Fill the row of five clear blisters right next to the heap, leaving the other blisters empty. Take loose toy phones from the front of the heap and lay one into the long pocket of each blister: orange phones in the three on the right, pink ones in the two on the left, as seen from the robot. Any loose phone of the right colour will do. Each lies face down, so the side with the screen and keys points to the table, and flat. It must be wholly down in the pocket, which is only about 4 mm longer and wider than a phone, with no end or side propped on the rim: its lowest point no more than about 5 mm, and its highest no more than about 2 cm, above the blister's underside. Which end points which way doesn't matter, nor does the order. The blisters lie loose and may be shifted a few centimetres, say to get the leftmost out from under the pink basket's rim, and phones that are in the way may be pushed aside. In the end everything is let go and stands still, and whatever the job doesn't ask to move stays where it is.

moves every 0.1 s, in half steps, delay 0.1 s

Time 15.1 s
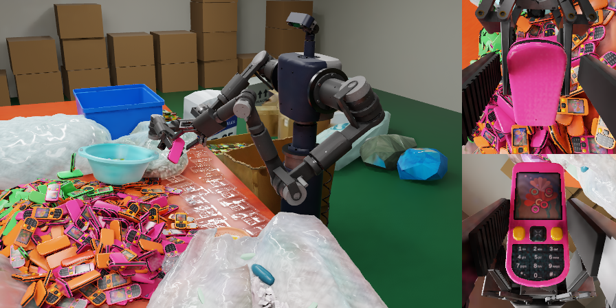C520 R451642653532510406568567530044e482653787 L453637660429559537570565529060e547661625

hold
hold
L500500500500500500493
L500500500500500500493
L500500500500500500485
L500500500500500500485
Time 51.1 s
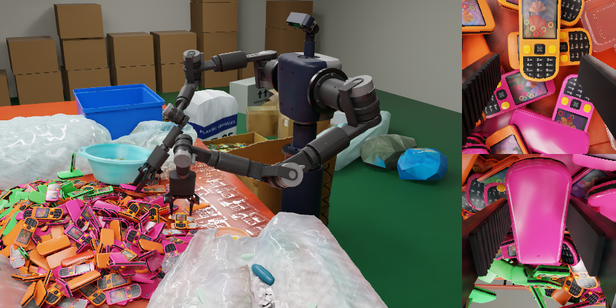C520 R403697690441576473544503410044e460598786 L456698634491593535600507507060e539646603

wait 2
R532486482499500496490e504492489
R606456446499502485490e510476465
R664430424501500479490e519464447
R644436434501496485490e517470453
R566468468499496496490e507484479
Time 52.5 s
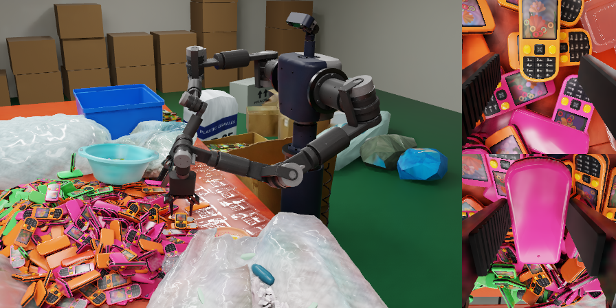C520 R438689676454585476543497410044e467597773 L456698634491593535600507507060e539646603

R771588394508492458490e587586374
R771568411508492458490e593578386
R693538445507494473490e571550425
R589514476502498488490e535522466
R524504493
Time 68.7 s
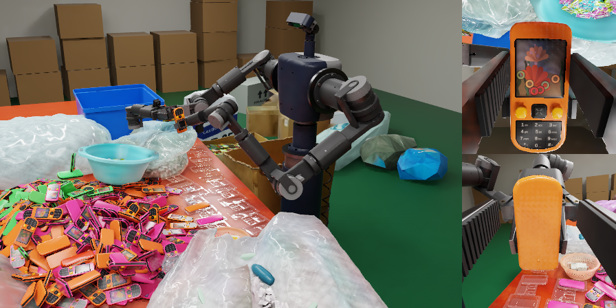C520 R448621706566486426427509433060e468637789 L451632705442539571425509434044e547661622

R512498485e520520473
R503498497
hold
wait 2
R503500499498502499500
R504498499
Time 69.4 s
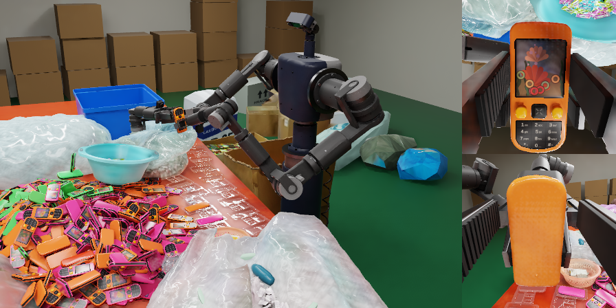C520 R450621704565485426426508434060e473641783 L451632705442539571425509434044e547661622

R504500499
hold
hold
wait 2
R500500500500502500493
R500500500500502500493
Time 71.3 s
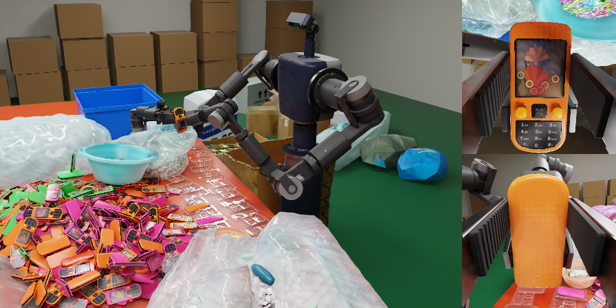C520 R450621704564484425425508434044e474643783 L451632705442539571425509434045e547661622

L500500500500500500514
hold
hold
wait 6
R489492513507500522490e474470519
R464474549517498559490e434410555
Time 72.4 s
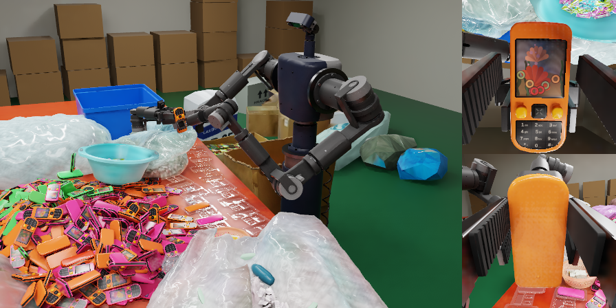C520 R451621704565489425425506434044e472640784 L451632705442539571425509434058e547661622

R452466566520498564490e426392567
R467474539512500532490e461436539
R490492511504502508490
hold
hold
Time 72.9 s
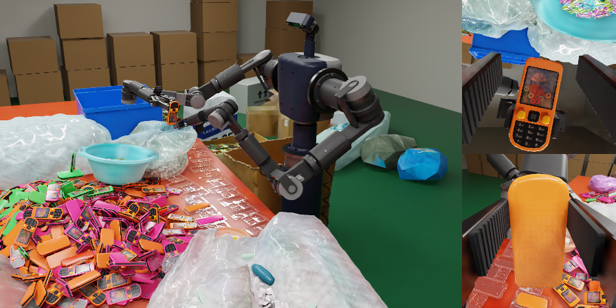C520 R444617713566514426426490433044e463628792 L451632705442539571425509434058e547661622

hold
R500506500503500503490e497496501
R501528496505498515490e497498508
R503556492511498529490e499502515
R503582497517496542490e498508523
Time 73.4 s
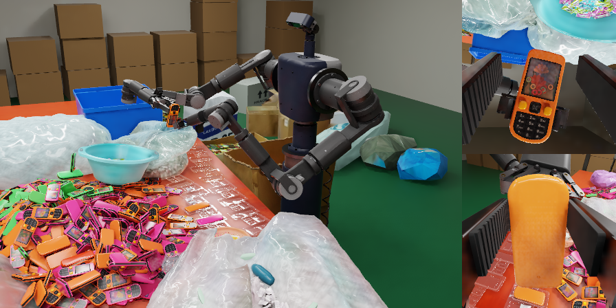C520 R445622711564524427428484432044e463628794 L451632705442539571425509434058e547661622

R503606503519490553490e500510530
R502626511522484563490e499510538
R501640526527476569490e499512544
R499650540528468571490e501512547
R499650552528458571490e501512551
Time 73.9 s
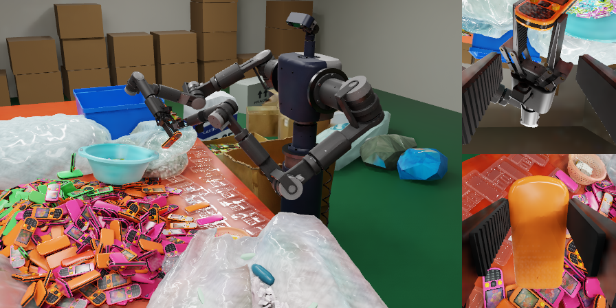C520 R445655715546571447460464416044e463631803 L451632705442539571425509434058e547661622

R500646566527450569490e502510554
R502636573527444562490e504508556
R506626579527440556490e505506553
R511612578525438549490e506504551
R515596573525440538490e505502546
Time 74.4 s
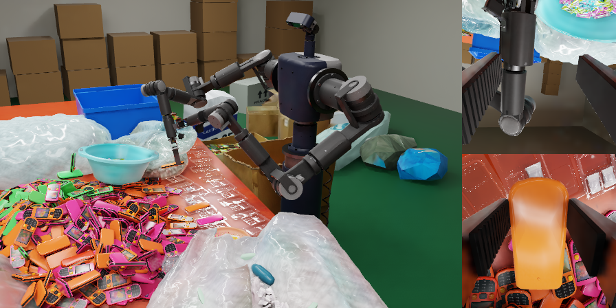C520 R445690733515597483528479406044e464633816 L451632705442539571425509434058e547661622

R517578567521446531490e505500540
R519562555515454522490e504500537
R515544541512466515490e503500529
R510526525507480509490e501500515
R505510510503492503490e502500507
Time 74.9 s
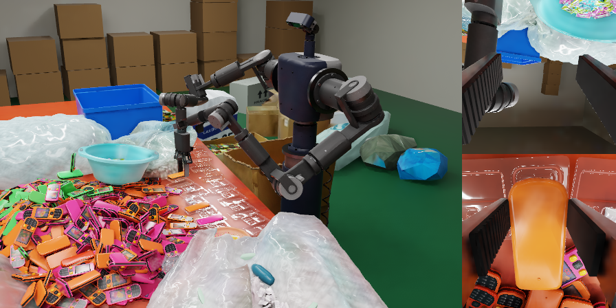C520 R449704745499600499562499422044e465633824 L451632705442539571425509434058e547661622

hold
hold
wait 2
L494508498499498496500e497498501
L477534494496492486500e490492505
L458564487494482475500e480482508
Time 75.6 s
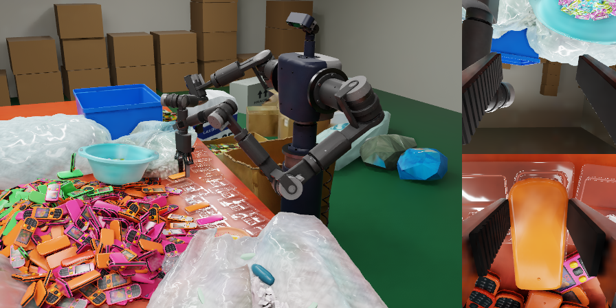C520 R449705746499600499563500422044e465633824 L448634703441542569428512432058e545660623

L444588478490474463500e473472512
L438612465486466457500e462462516
L436622448482458454500e461456520
L444628430477452452500e459450521
L453618409474444455500e458446523
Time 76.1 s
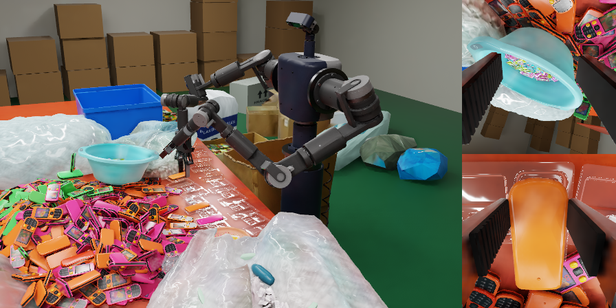C520 R449705746499600499563500422044e465633824 L433665690446574540466524409058e538651627

L464602392471440462500e460446524
L479584380469438468500e464448523
L489560375468440476500e469448523
L495534382469446485500e474454520
L503518395472454490500e479460518
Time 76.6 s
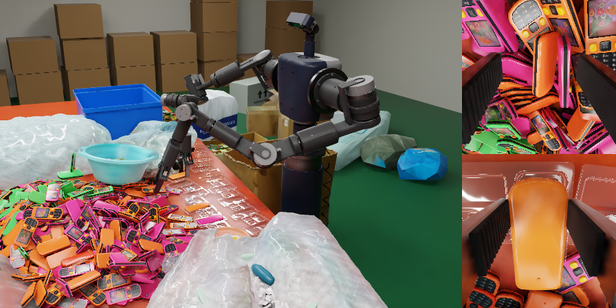C520 R449705746499600499563500422044e465633824 L428687658461591489526500404058e529639632

L505506419479464495500e484468516
L504498453488480498500e490480509
L501498485496494499500e496490505
hold
hold
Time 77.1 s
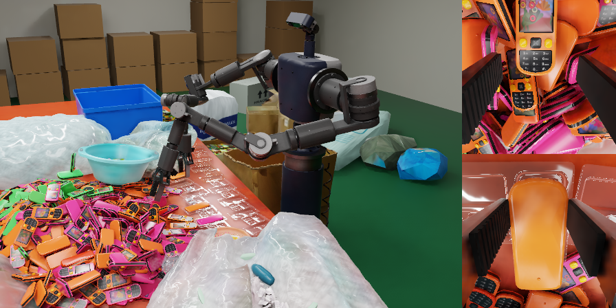C520 R449705746499600499563500422044e465633824 L429688647467591474542489410058e527635634

hold
hold
R501504498 L497508497497500503500
R501510498 L491516495494498506500
R500514500501500498490 L491522495494498506500
R502514501 L492522497495500507500
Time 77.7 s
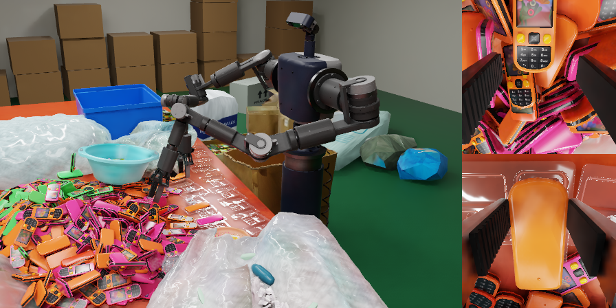C520 R449706746499600499563500422044e465633824 L427689645464588470544488411058e527636634

R503508499 L496514499
R503506499503500499490e495488496 L499512497497500501500e500500489
R501508498e493486495 L495514496497500503500e500500489
R496506499 L494512494494500504500
R498506499 L496512494
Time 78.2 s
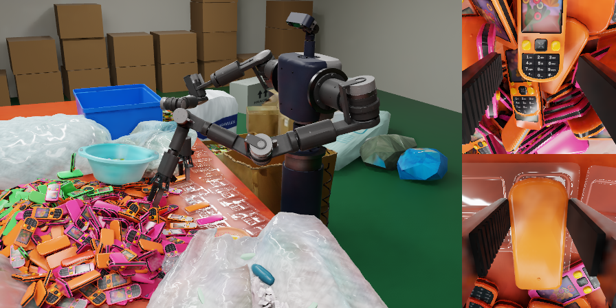C520 R449709746500600501563500422044e465632824 L426693646460586468544487411058e528638634

R501508498 L495512496
R503508499 L495512496497500501500
R503506499501500498490 L497510497
R500506500e495488496 L499510497e498496489
R500506500e494486498 L497510497e496494488
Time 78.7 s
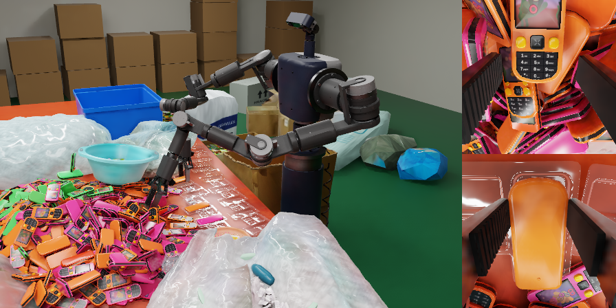C520 R449710746501600501563500422044e465632824 L426696645460585467544486411058e528639634

L496504492
R500502500 L497506497
R501504498503500499490 L497506497
R501504498 L499506497
L499504497
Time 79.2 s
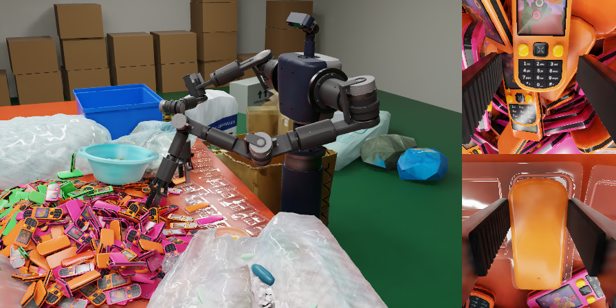C520 R449711746501600502563500422044e464631823 L425697644460585466544486411058e528638633

R500502500 L499504497
R500502500e495486502 L499504497
R500504500e495486502 L498504499e495494490
L498504499e495492490
R500504500 L496502494
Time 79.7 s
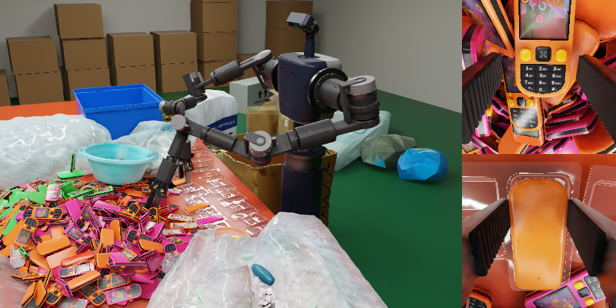C520 R449712746502600502563501422044e464630823 L424698644460585467544486411058e528638632

L498504495
R502504501 L499504497
R501504498 L499504497
R501504498 L499504497
R503504499e494486500 L498504499
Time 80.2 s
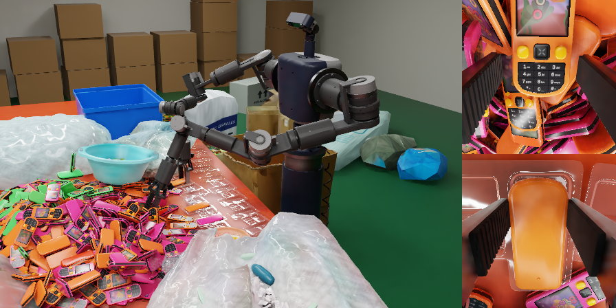C520 R449712746501600502563501422044e463630823 L424699644460585466544486411058e528637632

Re494486500
hold
hold
hold
R500500500500500500519 L501500498500500500493
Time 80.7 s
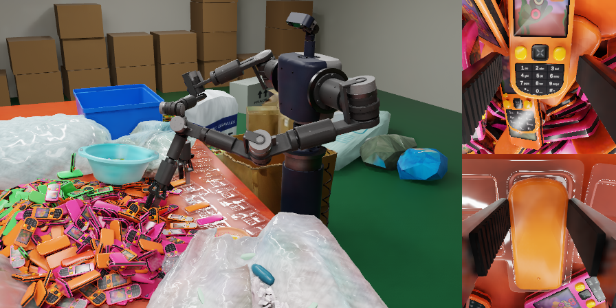C520 R449713745501600502563501422044e463628823 L423700643460585466544486411058e528637632

R499500502500500500519 L501500498500500500493
R500500500500500500516 L500500500500500500485
L499500502500500500485
L500500500500500500485
L500500500500500500485
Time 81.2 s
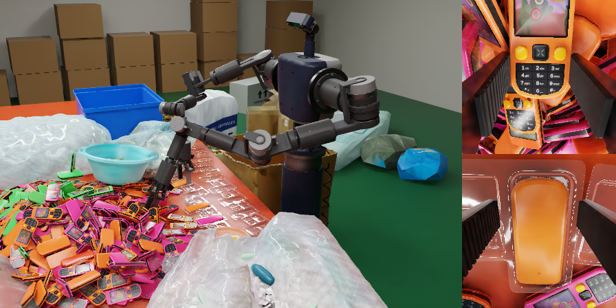C520 R449713746501600502563501422060e463628823 L423700643460585466544486411044e528637632

L500500500500500500493
L500500500500500500493
R500490500 L502490501500500500493
R500478500 L505480504
R498472499 L504474506
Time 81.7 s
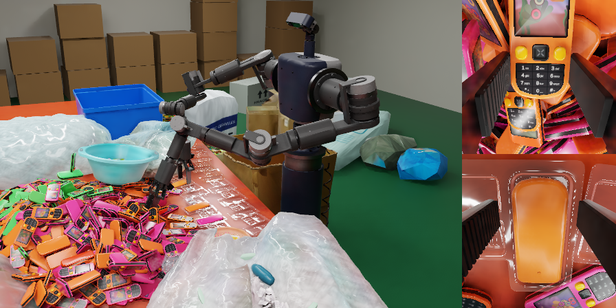C520 R449711745501600502563501422060e463627823 L424698644460585466544486411044e527637632

R498472499 L504472506
R498472499 L502472505
R498474499 L503472503
R498474499 L505472504
R498472499 L504474506
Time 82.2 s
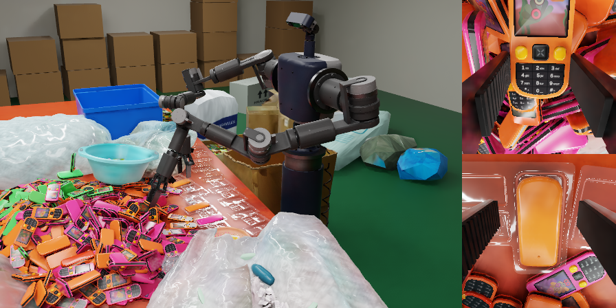C520 R449704745501600502563501422060e461624823 L425691645460585466544485411044e527635631

R498482499e494482498 L501484503e495488490
R498494499e496486499 L499494502e495492490
L497496497
hold
hold
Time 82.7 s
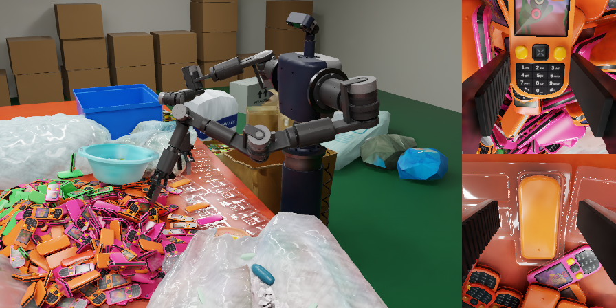C520 R449702745501600502563501422060e461623822 L425689646459585467544486411044e526634630

hold
R503498492499504496500e499502496
R513486475493516485500e502508488
R527468448485532469500e502516482
R538448422480546455500e504522472
R544420399474554442500e506526464
R540388387468558429500e508530460
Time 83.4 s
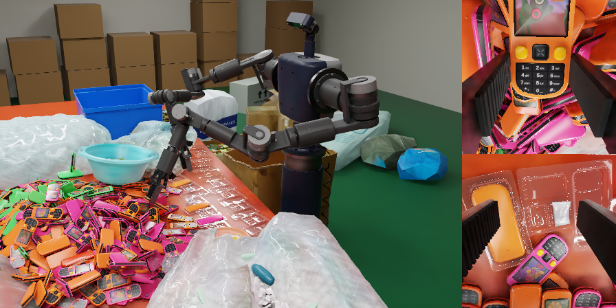C520 R457690730531593483530473408060e462626817 L425689646459585467544486411044e526634630

R528356385463558417500e511532457
R507330394460556410500e512534453
R480312417458550407500e514532454
R453310447457540406500e513528456
R431322478455532412500e512524460
